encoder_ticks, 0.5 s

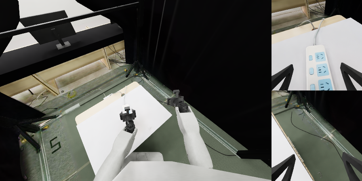R joints 7 -8 0 97 0 -40 1, 586 -280 166, 77 -6 -64, 2 -99 12, 90. L joints -15 11 -24 -96 21 13 -39, 486 143 109, 84 21 -50, 23 -97 -3, 89. Torso joints -205. Base. Camera 161 61 903, 57 0 -82, 0 -100 -1
2125,1958,2048,3152,2046,1593,2055,90,1877,2175,1774,952,2287,2193,1602,89,-205,0,0,2048

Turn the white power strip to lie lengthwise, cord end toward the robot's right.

2125,1958,2048,3152,2046,1593,2055,89,1850,2181,1717,954,2340,2132,1519,89,-205,0,0,2048
